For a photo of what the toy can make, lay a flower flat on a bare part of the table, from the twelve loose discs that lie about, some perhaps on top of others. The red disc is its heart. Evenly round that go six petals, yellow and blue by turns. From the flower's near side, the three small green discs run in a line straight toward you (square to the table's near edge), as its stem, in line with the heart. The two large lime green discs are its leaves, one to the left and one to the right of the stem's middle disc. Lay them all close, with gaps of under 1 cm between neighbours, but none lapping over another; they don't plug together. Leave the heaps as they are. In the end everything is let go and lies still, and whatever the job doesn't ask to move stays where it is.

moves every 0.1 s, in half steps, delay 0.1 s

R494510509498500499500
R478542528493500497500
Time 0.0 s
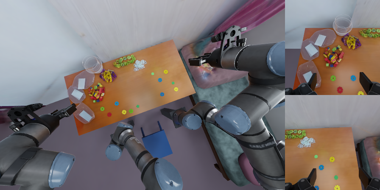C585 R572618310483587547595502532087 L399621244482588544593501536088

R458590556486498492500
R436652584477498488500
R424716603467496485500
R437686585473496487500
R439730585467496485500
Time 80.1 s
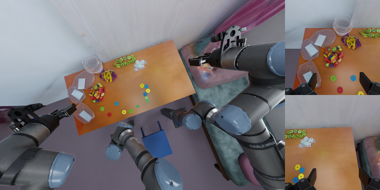C585 R572618310483587547595502532087 L399621244482588544593501536088

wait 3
L492516503498500499500
L470558509493500495500
L444624516484498491500
L424702523476498486500
L417778523466498482500
L437736517472500484500
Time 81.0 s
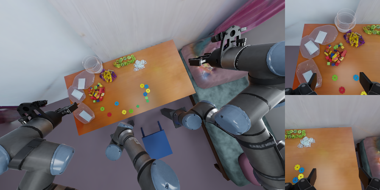C585 R572618310483587547595501532087 L394634246485591539593500536088

L456780508466500484500
L478708502475500488500
L497754490469500487500
L524784473463502485500
L526734474468502489500
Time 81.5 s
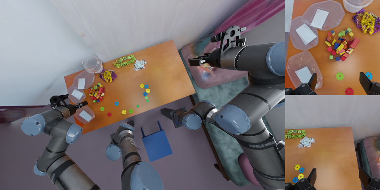C585 R572619310483587547595501532087 L387672247492597524593498536088

L548748457466502488500
L564734444465504490500
L573716437467504491500
L566672443473504493500
L550616458481502494500
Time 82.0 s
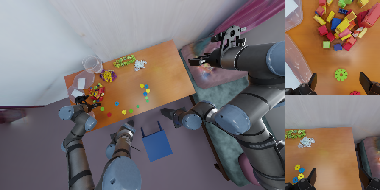C585 R572619310483587547595501532087 L393709241499600507594499535088

L533568472488502497500
L517534485494500500500
L509516493
L504508495
L503504499
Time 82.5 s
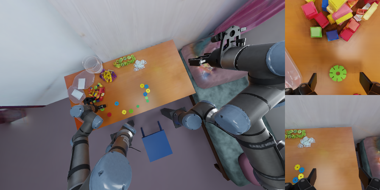C585 R572619310483587547595501532087 L398720236500600500594500535088

hold
hold
hold
hold
hold
L501500498500500500460
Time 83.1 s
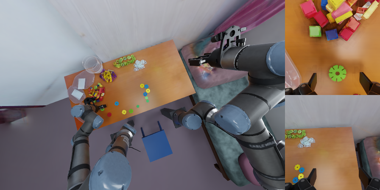C585 R572619310483587547595501532087 L399720236500600500594500535088

L502500496500500500460
L502502494500500500460
L502502494
L500504494500500500470
L500504494500500500486
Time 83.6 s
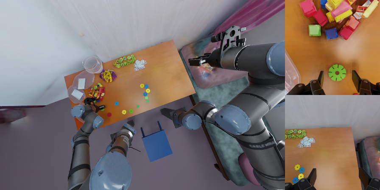C585 R572619310483587547595501532087 L399720236500600500594500535055

L501504492
L503504493
L502502494
L502504496
L501504498
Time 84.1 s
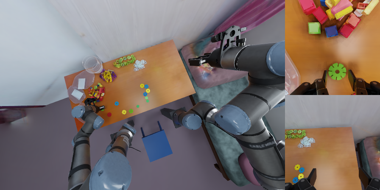C585 R572619310483587547595501532087 L399721235500600499594500535048

L499506497
L499508497
L499508497
L500508500
L500506500
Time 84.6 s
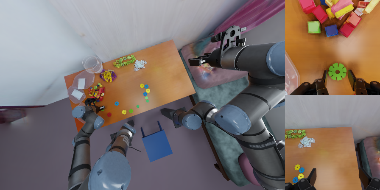C585 R572619310483587547595501532087 L399722235500600500594500535048

L500506500
L500506500
L500506500
L500508500
L500508500
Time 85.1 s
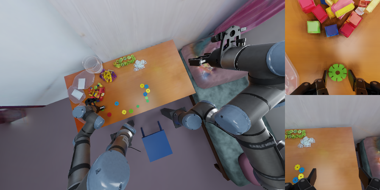C585 R572619310483587547595501532087 L399723235500600500594500535048

L500508500
L500506500
L500506500
L500506500
L501506498
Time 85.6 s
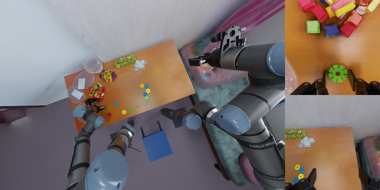C585 R572619310483587547595501532087 L399724235500600500594500535048

L501508498
L501508498
L500508500
L500508500
L500500500
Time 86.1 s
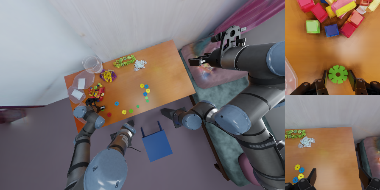C585 R572619310483587547595501532087 L399724235500600500594500535048

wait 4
L499502502
hold
hold
L500500500
hold
hold
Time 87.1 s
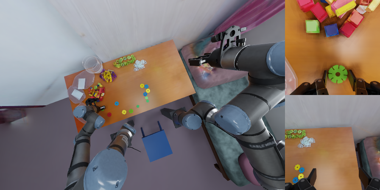C585 R572619310483587547595501532087 L399724235500600499594500535048

hold
hold
L500502500
hold
hold
hold
L500500500
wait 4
L500502500
hold
hold
L500500500
hold
hold
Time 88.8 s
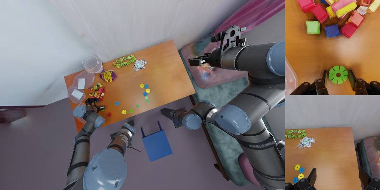C585 R572619310483587547595501532087 L399724235500600500594500535048

hold
hold
L500502500
hold
hold
L500500500
hold
hold
hold
hold
L500502500
hold
hold
hold
L500500500
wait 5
L500502500
hold
hold
L500500500
hold
hold
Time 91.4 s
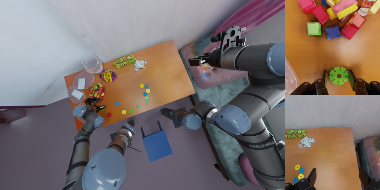C585 R572619310483587547595501532087 L398724236500600500594500535048

hold
hold
hold
L501502498
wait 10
L503500499
L503498499
L503498499
L503498499
hold
hold
L501498498500500500488
L501498498500500500488
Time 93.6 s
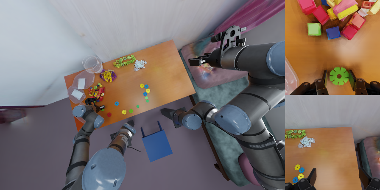C585 R572619310483587547595501532087 L398724236500600500594500535048

L500498500500500500488
hold
L500500500500500500495
hold
hold
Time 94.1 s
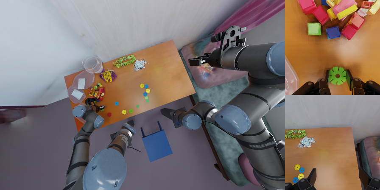C585 R572619310483587547595501532087 L398724235500600500594500535038

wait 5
L500476500500500500487
L500452500500500500487
L500452500500500500487
L500460500
L501476498
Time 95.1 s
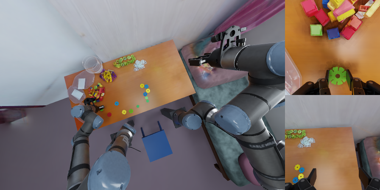C585 R572619310483587547595501532087 L398720236500600500594500535038

L501486498
L501494498
hold
hold
hold
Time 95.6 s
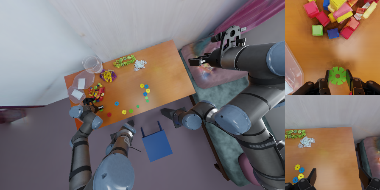C585 R572619310483587547595501532087 L398718235500600500594500535038

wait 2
L499480502
L499442502
L500420500
L502430501
L502450501
L502470501
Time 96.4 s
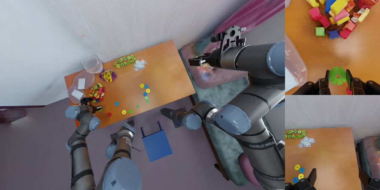C585 R572619310483587547595501532087 L398710235500600500594500535038

L502486501
L500492500
hold
hold
hold
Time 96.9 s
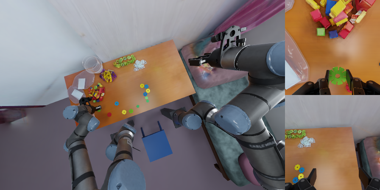C585 R572619310483587547595501532087 L398708235500600500594500535038

hold
L505502504
L515502517
L532504537
L555506561
L582508585
L613510604
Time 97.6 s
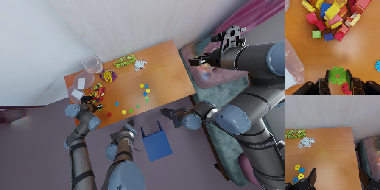C585 R572619310483587547595501532087 L402708239500600500594500535038

L646512618
L678516626
L711520625
L741524618
L694520585
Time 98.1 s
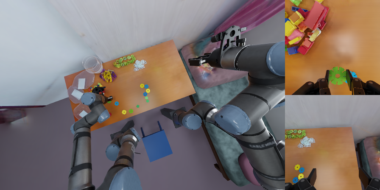C585 R572619310483587547595501532087 L424710257500600500594500535038

L714522574
L733524558
L765530543
L715524529
L731528512
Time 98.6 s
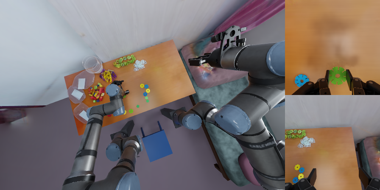C585 R572619310483587547595501532087 L458713268500600499594500535038

L736530492
L752532475
L699526473
L695528461
L682526451
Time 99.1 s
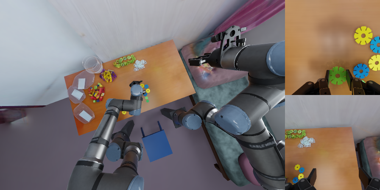C585 R572619310483587547595501532087 L492717268500600499594501535038

L673526445
L652524445
L616520454
L576514468
L544508481
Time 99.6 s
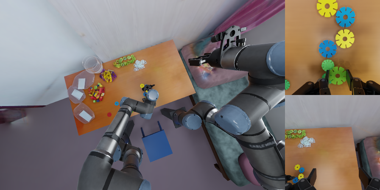C585 R572619310483587547595501532087 L516720261500600500594501535038

L523506490
L512504496
L505502498
hold
hold
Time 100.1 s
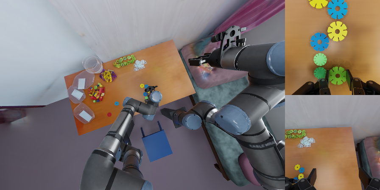C585 R572619310483587547595501532087 L520721259500600500594500535038

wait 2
L498506499
L498512499
L497514497
L497512497
L499508497
L498506499500500500514
L498504499500500500510
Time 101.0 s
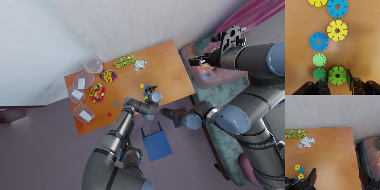C585 R572619310483587547595501532087 L520722259500600500594500535038

L498502499500500500510
L498500499500500500510
L498500499500500500509
hold
hold
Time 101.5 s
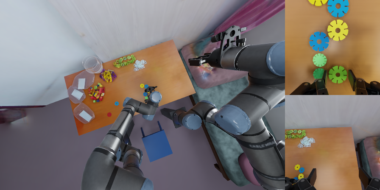C585 R572619310483587547595501532087 L520723258500600500594500535048

hold
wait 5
L502480501500500500488
L502460501500500500488
L500460500500500500488
L500468500
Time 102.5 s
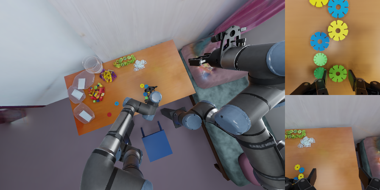C585 R572619310483587547595501532087 L520721258500600500594500535045

L500480500500500500495
L500490500
L502496501
hold
hold
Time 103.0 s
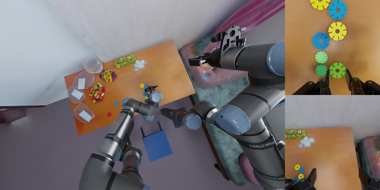C585 R572619310483587547595501532087 L520718258500600500594500535036

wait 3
L475500492
L418502473
L350508443
L301514410
L289522386
L322524391
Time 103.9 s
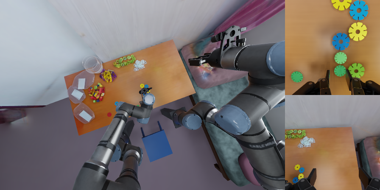C585 R572619310483587547595501532087 L505718253500600500594500535036

L377520415
L428514445
L463508470
L482504486
L491502494
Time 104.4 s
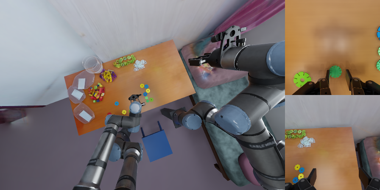C585 R572619310483587547595501532087 L487721242500600500594500535036

L496500498
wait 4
L502502501
L502504501
L500508500
L500508500
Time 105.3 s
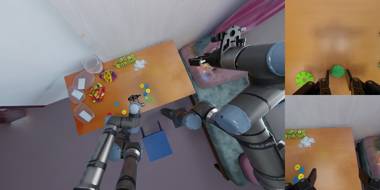C585 R572619310483587547595501532087 L487721241500600500594500535036

L500508500
L501510498
L499510497
L500510496
L500510496
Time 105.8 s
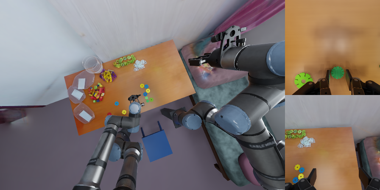C585 R572619310483587547595501532087 L487722241500600500594500535036

L499510497
L499510497
L501510498
L501508498
L499506497
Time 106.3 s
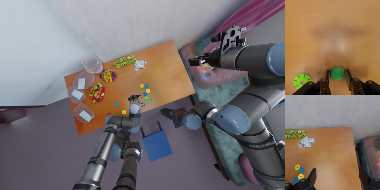C585 R572619310483587547595501532087 L487723241500600500594500535036

L499504497
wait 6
L500502500
hold
hold
hold
hold
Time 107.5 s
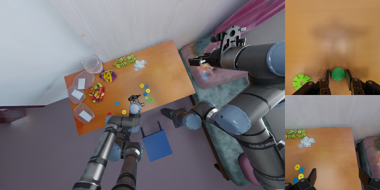C585 R572619310483587547595501532087 L486724241500600500594500535037

hold
L500500500
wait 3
L500496500
L502490501
L503488499
L502488501
L502490501
L502494501
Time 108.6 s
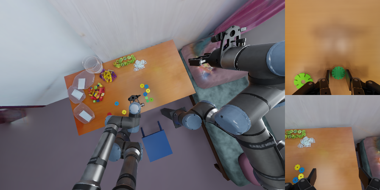C585 R572619310483587547595501532087 L486723241500600500594500535037

L502496501
L501496503
L501496503
hold
hold
hold
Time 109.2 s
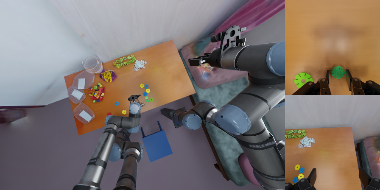C585 R572619310483587547595501532087 L487722241500600500594500535037

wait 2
L501506498
L503512499
L503512499
L501510498
L501508498
L501504498
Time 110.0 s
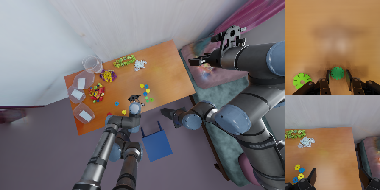C585 R572619310483587547595501532087 L487723241500600500594500535037

hold
hold
L500502500500500500488
L500502500500500500488
L500502500500500500488
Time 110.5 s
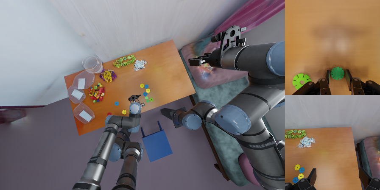C585 R572619310483587547595501532087 L487724241500600500594500535037

hold
L500500500500500500495
hold
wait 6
L498476499500500500488
L498450499500500500488
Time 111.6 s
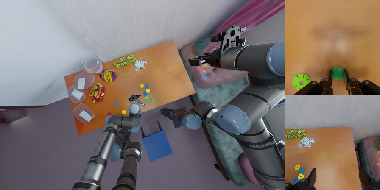C585 R572619310483587547595501532087 L487724241500600500594500535027

L500452500500500500488
L499458502
L499474502
L499486502
L500492504
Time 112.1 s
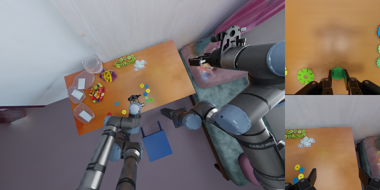C585 R572619310483587547595501532087 L487718241500600499594500535027

L500496504
L500496504
hold
hold
hold
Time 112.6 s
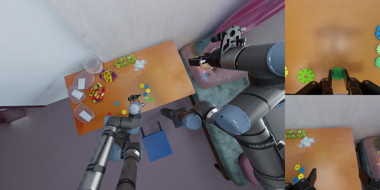C585 R572619310483587547595501532087 L487717241500600500594500535027

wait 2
L530504510
L601510528
L678520540
L701526536
L667524525
L614518512
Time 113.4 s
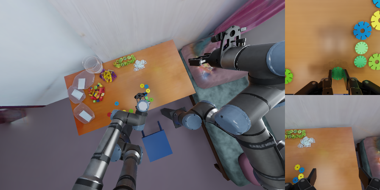C585 R572619310483587547595501532087 L503719245500600500594500535027

L566512503
L532506500
L515504500
L507502499
L504502500
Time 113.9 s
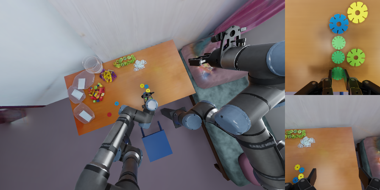C585 R572619310483587547595501532087 L514721246500600500594500535027

hold
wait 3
L497504501
L497510501
L497514501
L498516499
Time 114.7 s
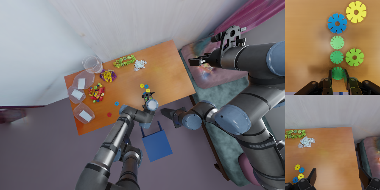C585 R572619310483587547595501532087 L514721247500600500594500535027

L498512499
L499508497
L499506497500500500514
L499504497500500500509
L498502499500500500509
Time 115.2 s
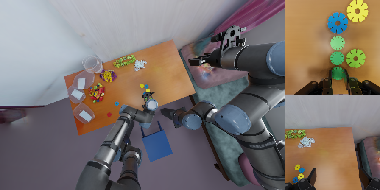C585 R572619310483587547595501532087 L514723247500600500594500535027

L498502499500500500509
L498500499500500500507
hold
hold
hold
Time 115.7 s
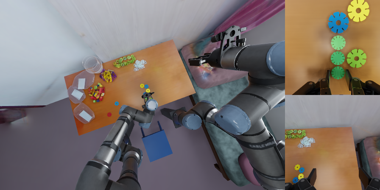C585 R572619310483587547595501532087 L514723246500600500594500535036

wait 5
L502480501500500500513
L502462501500500500513
L502462501500500500513
L502470501500500500513
L500482500500500500505
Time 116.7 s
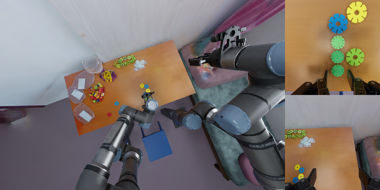C585 R572619310483587547595501532087 L514720246500600500594500535046

L500490500
L500496500
hold
hold
hold
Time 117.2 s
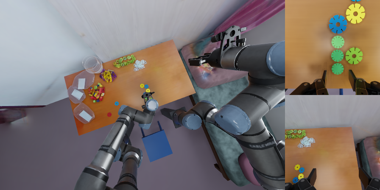C585 R572619310483587547595501532087 L514718246500600500594500535049

hold
L494500504
L475498509
L443498518
L404496528
L364496531
L327494531
L296494525
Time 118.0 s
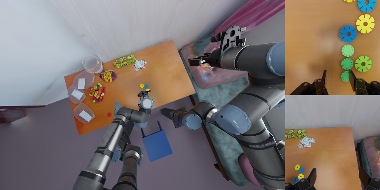C585 R572619310483587547595501532087 L504717250500600500594500535049

L272496513
L256498494
L249500474
L250504450
L257506429
